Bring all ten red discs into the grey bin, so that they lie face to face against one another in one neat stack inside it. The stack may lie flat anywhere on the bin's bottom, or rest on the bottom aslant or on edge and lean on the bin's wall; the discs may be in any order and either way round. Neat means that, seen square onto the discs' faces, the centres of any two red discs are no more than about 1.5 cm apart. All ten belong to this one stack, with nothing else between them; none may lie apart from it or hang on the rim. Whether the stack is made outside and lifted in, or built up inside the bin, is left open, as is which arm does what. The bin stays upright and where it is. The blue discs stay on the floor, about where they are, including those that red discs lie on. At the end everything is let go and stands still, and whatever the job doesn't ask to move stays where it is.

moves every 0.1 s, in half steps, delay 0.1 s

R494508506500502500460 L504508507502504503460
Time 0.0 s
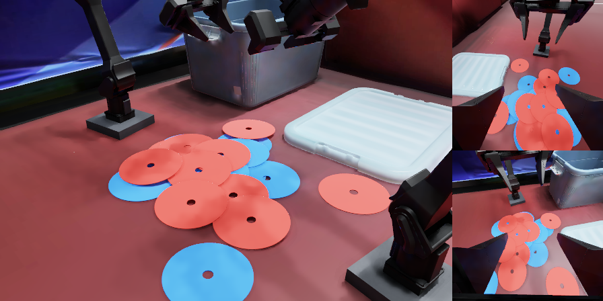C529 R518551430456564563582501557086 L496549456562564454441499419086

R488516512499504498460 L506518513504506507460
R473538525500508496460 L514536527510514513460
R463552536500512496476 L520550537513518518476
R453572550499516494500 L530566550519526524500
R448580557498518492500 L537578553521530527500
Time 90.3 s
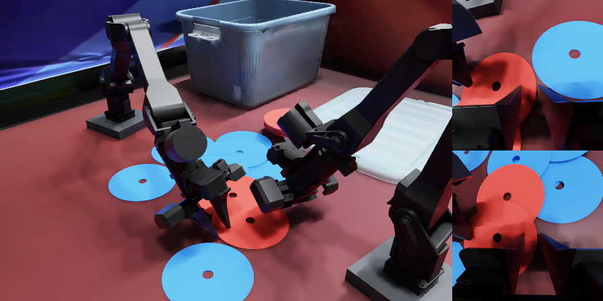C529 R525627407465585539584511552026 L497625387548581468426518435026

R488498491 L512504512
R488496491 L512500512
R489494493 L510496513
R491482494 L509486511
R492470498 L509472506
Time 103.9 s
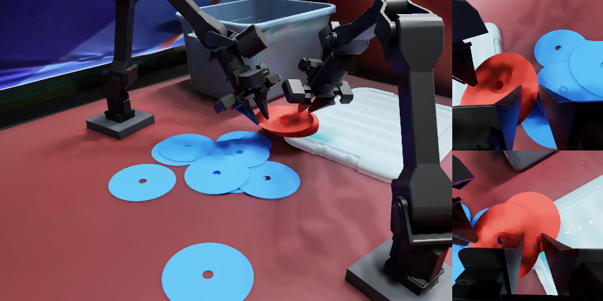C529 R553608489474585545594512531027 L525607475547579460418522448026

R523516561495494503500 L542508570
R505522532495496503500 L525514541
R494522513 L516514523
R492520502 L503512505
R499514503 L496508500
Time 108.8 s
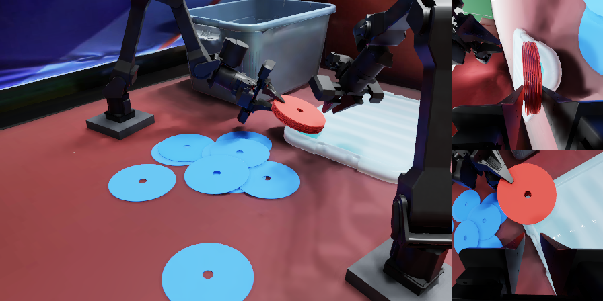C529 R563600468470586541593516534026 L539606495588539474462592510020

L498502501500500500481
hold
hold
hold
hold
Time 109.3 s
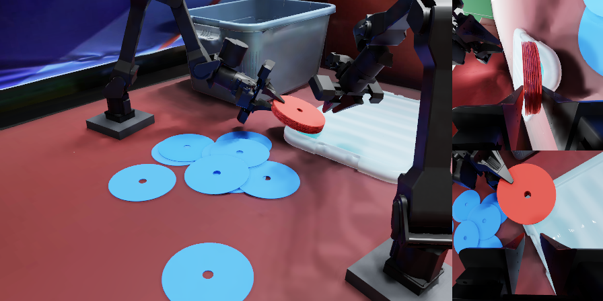C529 R563600469470586541593516534026 L539606495588539474463592510020

L500486500
L499472498
L500438500
L500410500
L497376502500500500490
L494360501
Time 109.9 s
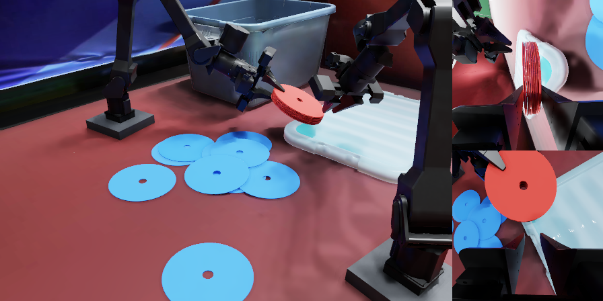C529 R563600469470586541593516534026 L538594495587542474459591510019

L489348502501500502490
L487346501
L485342502503500501490
L484342505
L483346522501494502490
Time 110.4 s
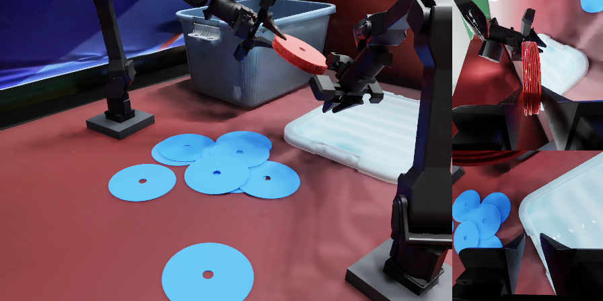C529 R563600469470586541593516534026 L536559495586545474456589511019

L486352539501488502490
L486368569501480502490
L487384590500474500490
L484420613500466500490
L480442622500460500490
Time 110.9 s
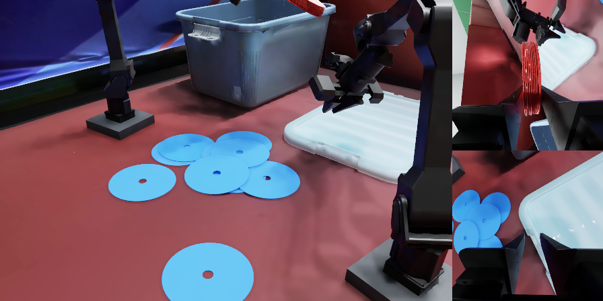C529 R563600468470586541593516534026 L534527510587548488453588505019

L477470631500458500490
L474486635500456500490
L479492643501456502490
L486490647499456503490
L489502656498456504490
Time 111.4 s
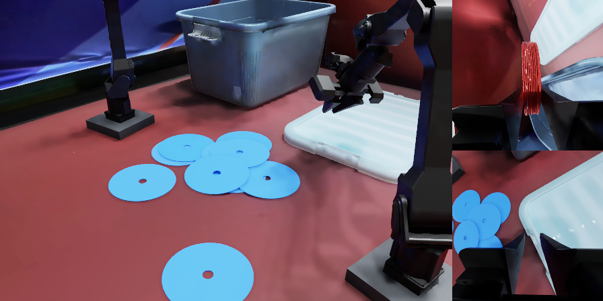C529 R563600468470586541593516534026 L529523545584551520451586487019

L491516660497456507490
L492540657497458507490
L489558659496460509490
L495582646494466509490
L502590634495472508490
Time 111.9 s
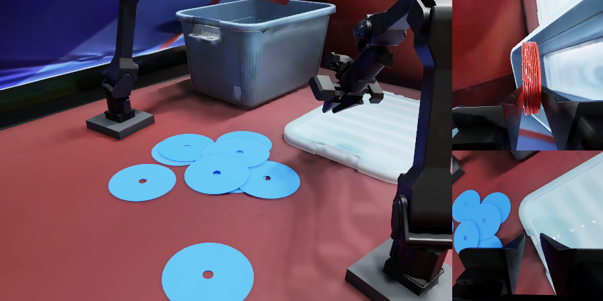C529 R563600468470586541593516534026 L526535584566559546452581466019

L518600606495482508490
L531604589494488509490
L545606566492494507490
L553606557494498506490
L551604546496500505490
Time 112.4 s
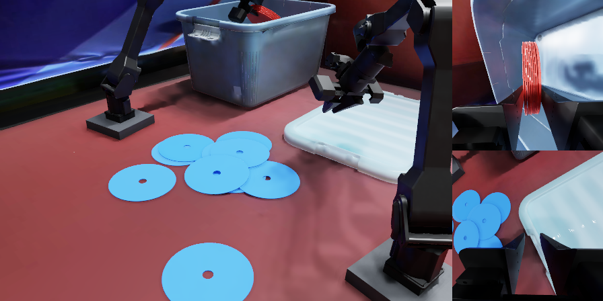C529 R563600468470586541593516534026 L532565607554568549449573454019

L546602542496500505490
L535596530
L525588522498500501490
L514572512
L506556506
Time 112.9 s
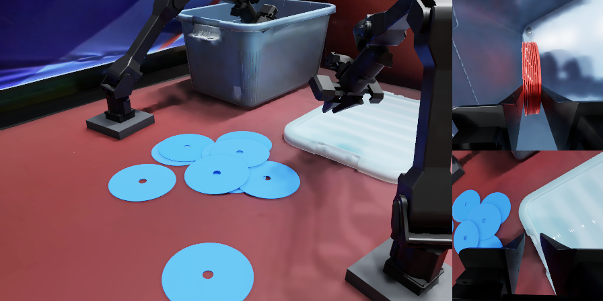C529 R563600468470586541593516534026 L540592614551573546446568451019

L502532503
L502510503
L502496503
L502492503
L502492503
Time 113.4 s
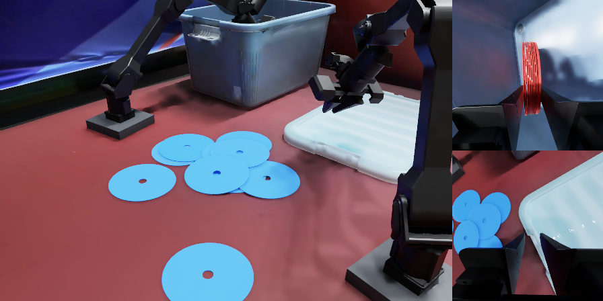C529 R563600468470586541593516534026 L540600614551573546446568451019

L502488503
L502490503
L503492501
L501494502
L500496500
L500498500
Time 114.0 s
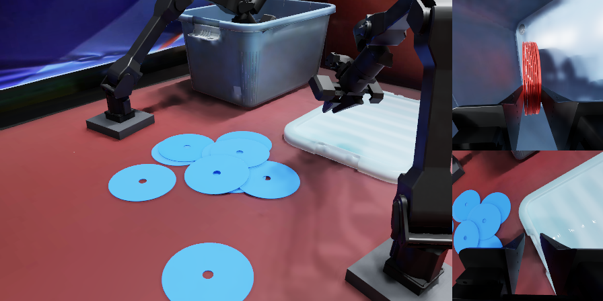C529 R563600468470586541593516534026 L540599614551572546446569452019

hold
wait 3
L498506501
L502510499
L498510501
L500508500
